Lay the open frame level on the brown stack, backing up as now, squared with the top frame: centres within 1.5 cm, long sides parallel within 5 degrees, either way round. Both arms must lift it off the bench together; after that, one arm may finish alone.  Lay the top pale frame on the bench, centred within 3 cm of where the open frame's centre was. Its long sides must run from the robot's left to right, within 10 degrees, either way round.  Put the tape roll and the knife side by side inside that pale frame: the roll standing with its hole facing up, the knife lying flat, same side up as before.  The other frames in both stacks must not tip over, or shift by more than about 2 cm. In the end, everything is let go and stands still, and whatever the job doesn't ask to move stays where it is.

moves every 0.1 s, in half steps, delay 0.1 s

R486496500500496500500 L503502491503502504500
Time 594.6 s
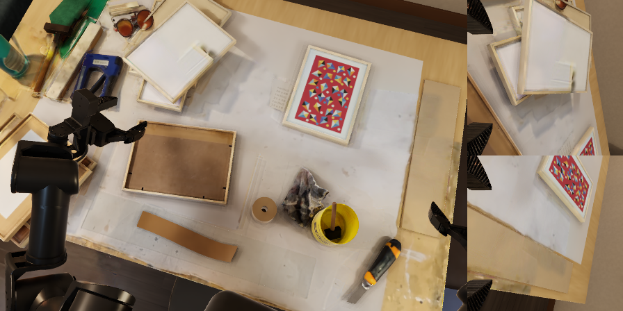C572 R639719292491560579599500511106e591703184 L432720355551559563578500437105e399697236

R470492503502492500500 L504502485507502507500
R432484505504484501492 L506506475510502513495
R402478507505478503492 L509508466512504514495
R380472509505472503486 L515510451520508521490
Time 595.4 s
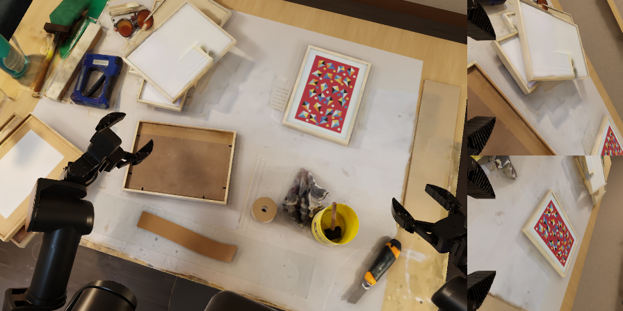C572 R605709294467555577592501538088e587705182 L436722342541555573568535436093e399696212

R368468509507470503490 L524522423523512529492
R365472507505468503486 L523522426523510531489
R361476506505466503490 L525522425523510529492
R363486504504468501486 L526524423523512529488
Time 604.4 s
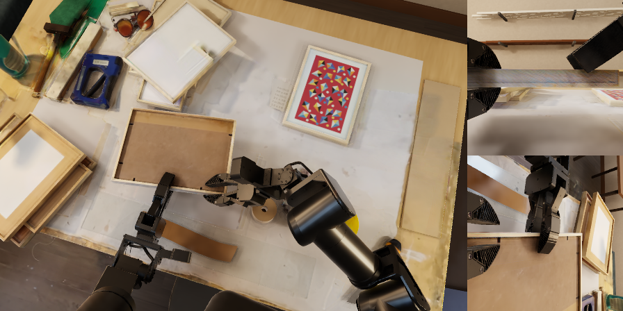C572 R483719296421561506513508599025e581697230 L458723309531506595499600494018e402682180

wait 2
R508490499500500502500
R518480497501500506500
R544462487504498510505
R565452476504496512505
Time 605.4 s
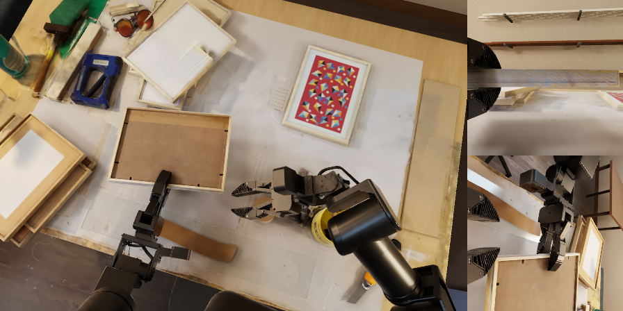C572 R503708285418557496499506600034e598692220 L454720310525506597500600494018e404682179

R602492427507472491506 L386464510498460500490e507484481
R604492427505472491505 L374480498500460500490e499482484
R604492427505474491506 L369498488498460500490
R604492427505474491505 L366502485498460500490
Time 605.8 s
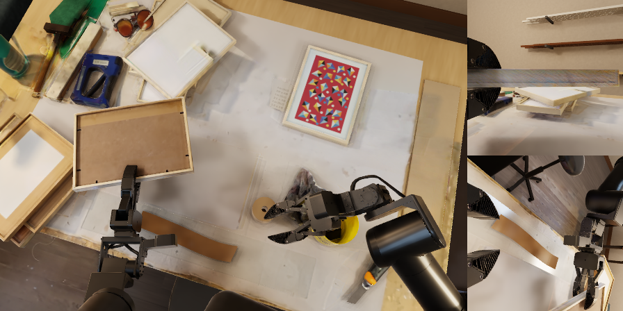C572 R521706271423561483481503598039e610685210 L434715312502507600502600493018e406679175

R604496429505472491506 L364502485498460500490e499492496
R607500434505472491505 L364502485498460500490e487496506
R613512446505474491506 L370500486498462500490
R616520455507476491500e534436456 L370498486500460500490
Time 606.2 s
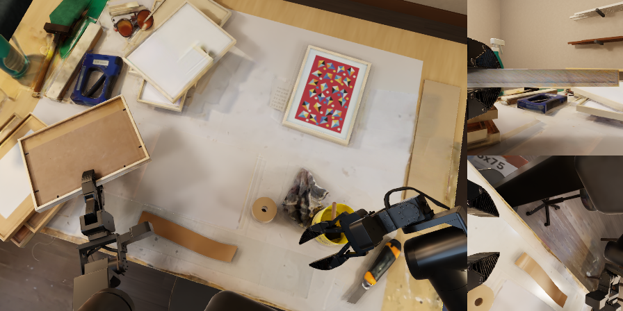C572 R545705255433567469458500591046e620674197 L403716308469509595505600492018e407679173

R618532467505476491505e526446474 L364500485498458500490e495520521
R622542477502476489500 L364502485498460500490e481520531
R614550494505480491505 L379498491498466502490
R612556506505482491500 L385498490500466502490
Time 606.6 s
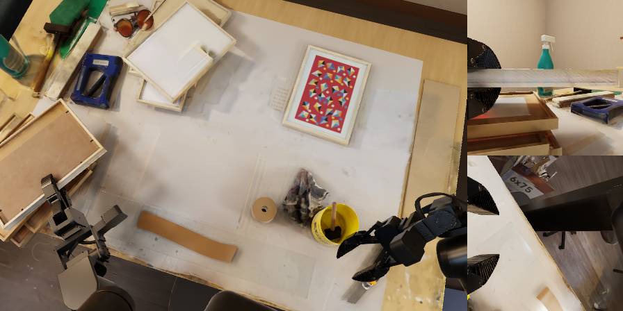C572 R568711249443572460441499581051e625665193 L376717305444511582508599493018e407683177

R615560510503480491500e514446548 L418496493500476502490
R617562512503480491500 L444498495500484502490e481506523
R607556513504484489500 L476500500500494500490e476494516
R597550511504486489500 L490494502
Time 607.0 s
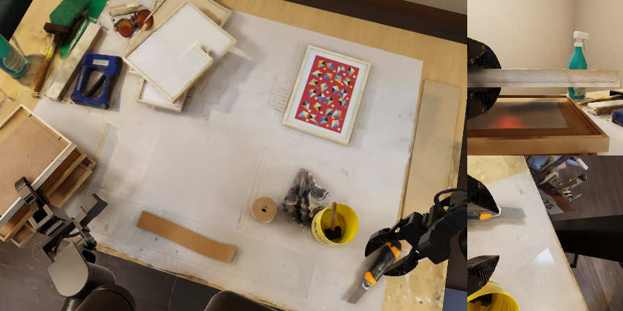C572 R591723251453576456430498571054e626658202 L362717303432511572510599494018e406686181

R566534508501490494500 L498496500
R545522505499494496500 L496496501
R520510501
R508504499
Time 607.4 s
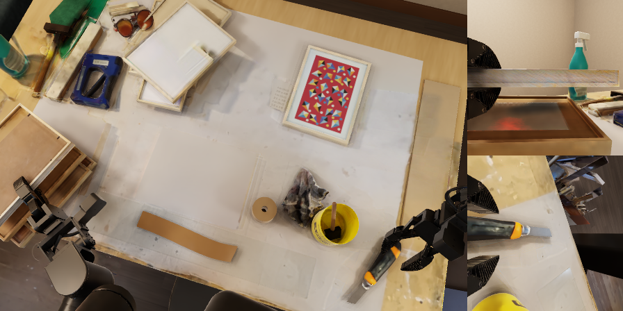C572 R602729252459579454425500567054e625655211 L361717303432511572510599494018e405686182

hold
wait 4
L500514498
L498526498
L498538498497502496514
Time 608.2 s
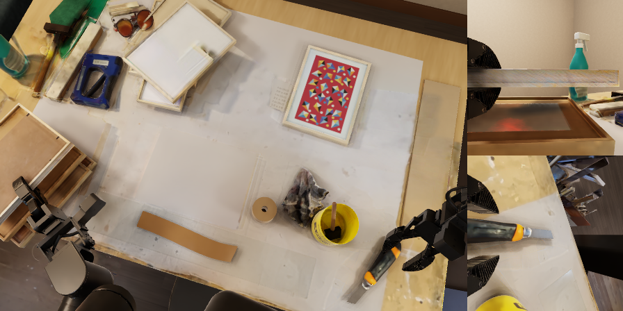C572 R603730252459579454425500566054e625655211 L361717303432510572508599494018e404686182

L500542498495502493505
L499530496487500484507e476482504
L501524496479500473500e462470504
L506510499479502471506
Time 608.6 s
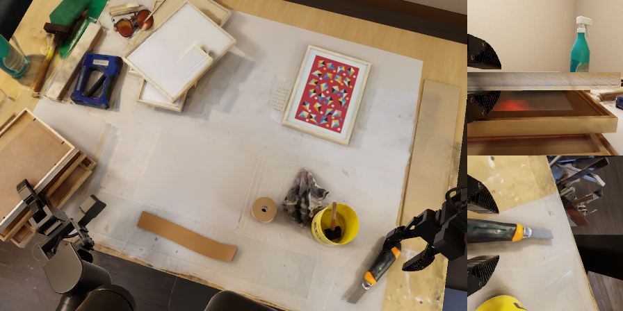C572 R603730252459579454425500566054e625655211 L360724303433520572516598487025e403684182

L506512497479500471505
L506510497479500473509
L504508499479500473506
L515508492484500478507
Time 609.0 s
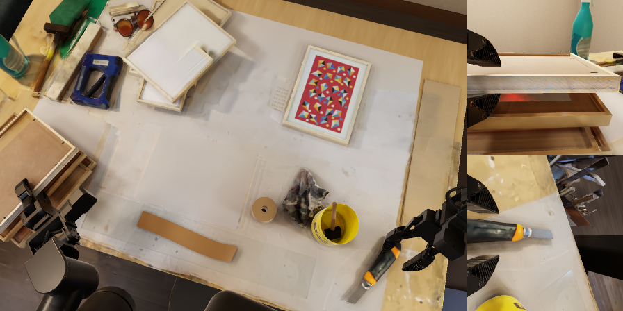C572 R603730252459579454425500566054e625655211 L361726303439541568533591475031e397679184

L524504484489500483500
L538510474492500489500
L542506471
L544512471
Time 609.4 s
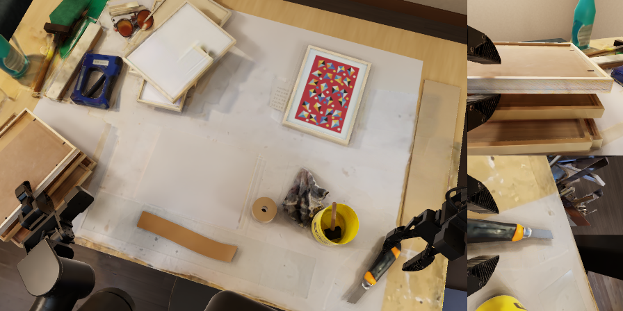C572 R603730252459579454425500566054e625655211 L364725300443552564542585468038e394676184

L536514472
L523512482
L515516490
L507514495
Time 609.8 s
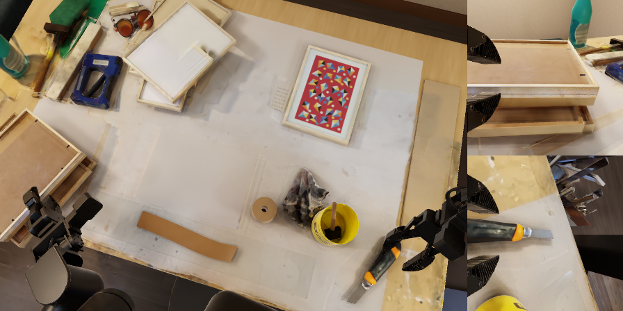C572 R603730252459579454425500566054e625655211 L369725296443552564542585468038e395675181

L507514495e507502493
L507514495
L507516495
L506510497
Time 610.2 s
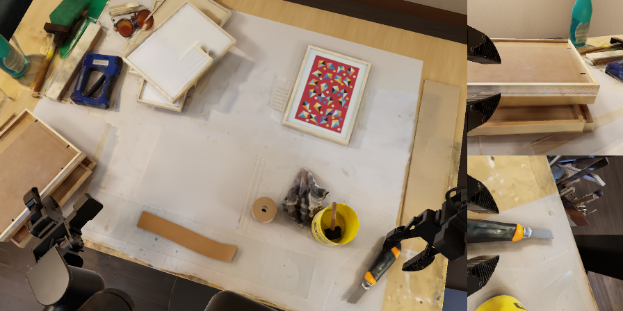C572 R603730252459579454425500566054e625655211 L370726296444553564543585468038e396675181

L504506497
L502504498
hold
hold
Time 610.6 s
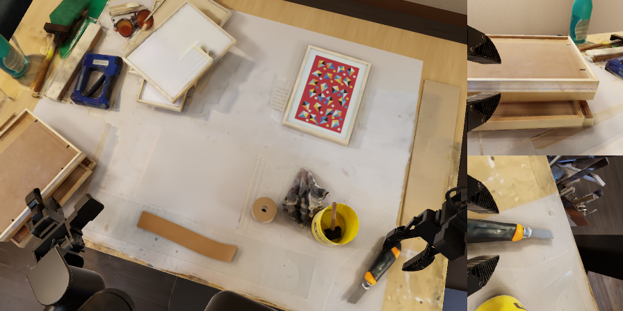C572 R603730252459579454425500566054e625655211 L370727295444554563544584467038e396675181

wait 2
L512498500500506500500
L526494498500510500500
L556486495500520500505
L585484497502528500505
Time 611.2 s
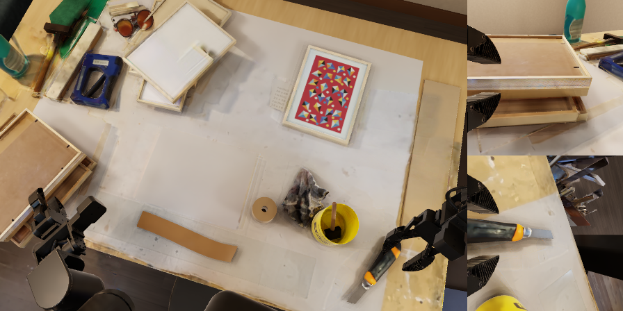C572 R603730252459579454425500566054e625655211 L375726296448554567542584465039e396674180

L588492533505534505506
L584500568507536509500
L566504599510534511500e470536566
L550510612512528510500e476548579
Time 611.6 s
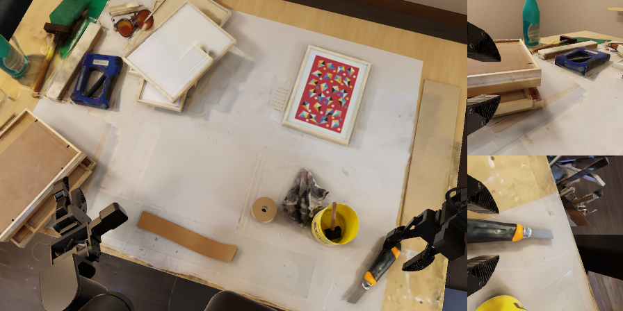C572 R603730252459579454425500566054e625655211 L391724305463548580529587460044e392671183

L541510619514526512500
L543508619514526512500
L541510617514526512500
L541510617514526512500
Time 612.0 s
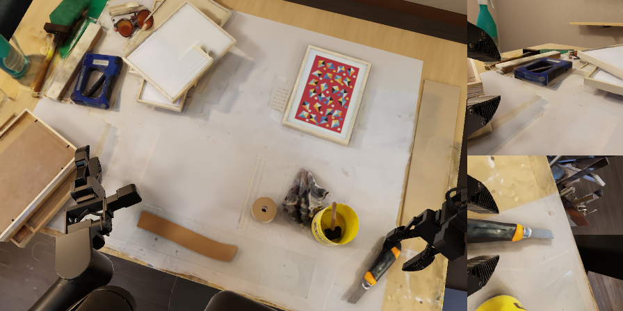C572 R603730252459579454425500566054e625655211 L399726326474539588516592464045e388678197

L539510619514524512500
L539508619514524512500
L539508619514526512500
L539508617514526512500
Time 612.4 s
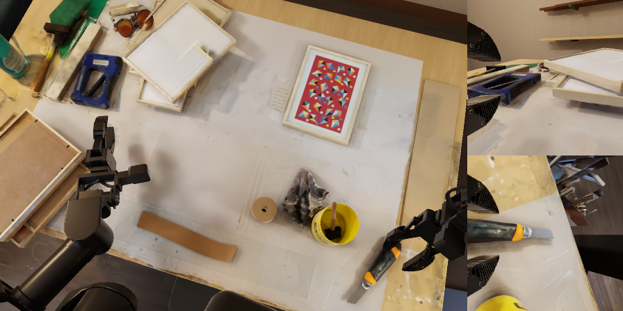C572 R603730252459579454425500566054e625655211 L408728350489528595501596472045e386684216

L537508618514524512500
L539508619514524512500
L533504608514522510500
L530502599512520510500
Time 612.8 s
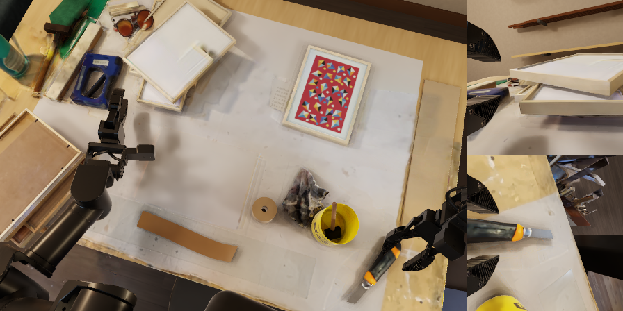C572 R603730252459579454425500566054e625655211 L417730376507517598488598484045e390687237

L519502570509512507500
L513500544505508503500
L507502519
L499498508
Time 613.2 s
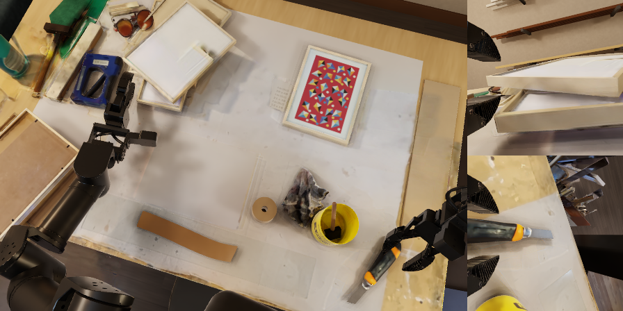C572 R603730252459579454425500566054e625655211 L421731388515513598483598490045e395689248

hold
hold
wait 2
R499514494500498500507 L504502515502498502500
R498530488500494500507 L507506531
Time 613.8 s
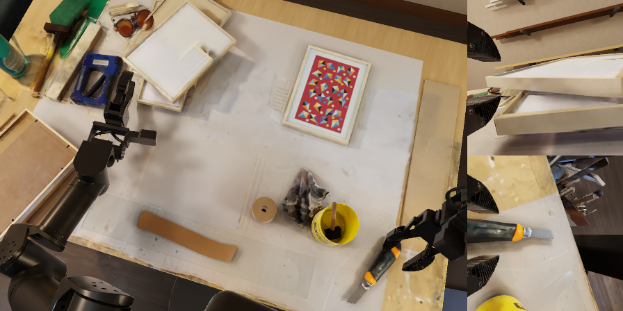C572 R603730252459579454425500566055e625656211 L421731389515512598482598490045e396689250

R491556479498494500506 L510506551
R486574476 L508504565
R491562483e489512522 L509500569
R497542492e492502526 L508498565
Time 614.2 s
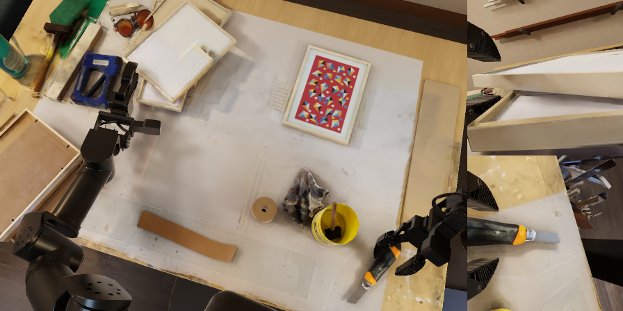C572 R601739250461579453423500564061e623659213 L423733398515512598481598491045e403691257

R508518497 L506498554
R504506497 L505496544
R502500500500500500460 L504498524500498502460
R500500500500500500460 L502498510500498502460
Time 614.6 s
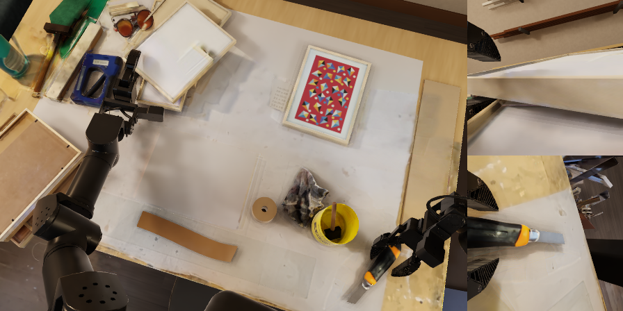C572 R601745249460579453423500564057e622660216 L425733409514512598481598491040e412689268

R500500500500500500460 L500502500500500500466
R498500500500500500462 L502504500498500500482
R500500500500500500461 L502506498498500500483
R500500500500500500461 L502506498498500500483
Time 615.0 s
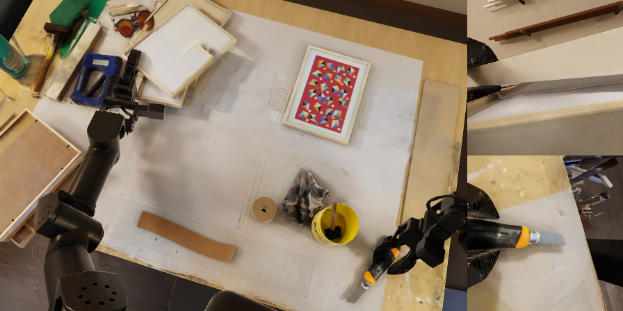C572 R601745249460579453423500564040e622660216 L425732410514511598481598492018e413689269

L501494496503502495490
L501480494509502491490
Re501486508 L501470494512502488490
Re502484510 L499464494512500488485
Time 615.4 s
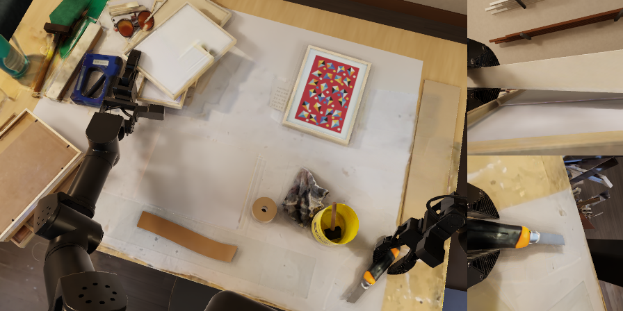C572 R601745249460579453423500564040e622660216 L425730409516508599485599495016e412690269

L496470499509500493485
L494478503506500497485
L493484505
L493486505
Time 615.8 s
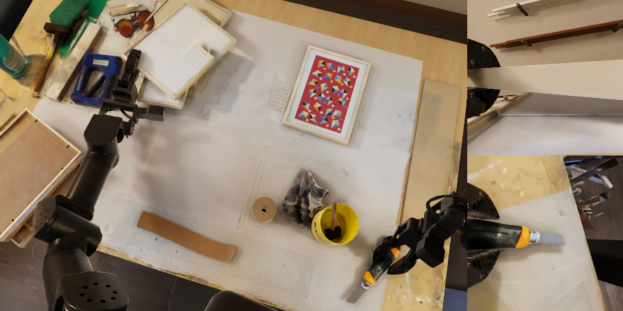C572 R601745249460579452423500564040e622658217 L426728408517504599488599498016e412690267

L493486505
L495486505
L496490503
L498492502
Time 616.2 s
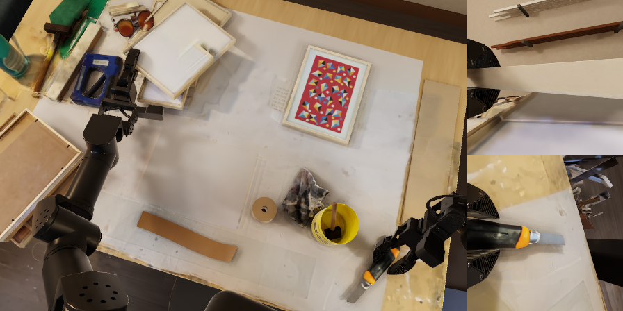C572 R601745249460579453423500564040e622658218 L425727408516503599489599499016e412690268

L500496502
hold
hold
hold
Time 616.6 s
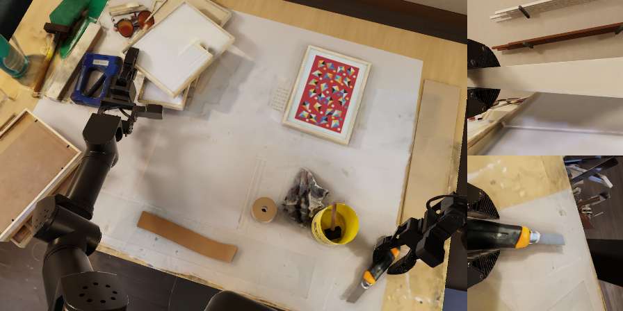C572 R601745249460579453423500564040e622658218 L425726409516502599489599499016e412690268

hold
R504486497 L502486500503500495490
R505472495 L502472500505500493490
R513438492 L499448496506500489490
R518412487 L494432491508500487490
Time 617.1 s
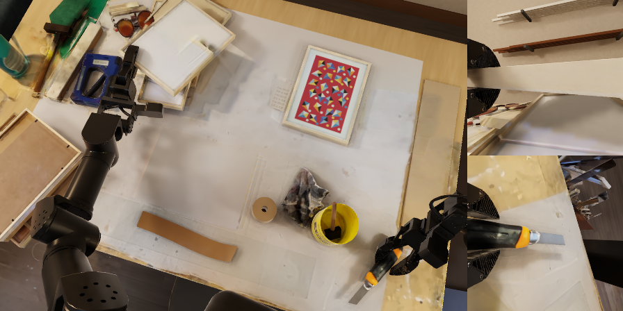C572 R602742248460579452423500564040e623656216 L425724409516500599492600501016e411690267

R522390486 L502424471506510489490
R522380484 L509430454501520492490
R508376489502502500490e517418453 L521456438494536499490
R496378490502506500490 L529480431491546506490
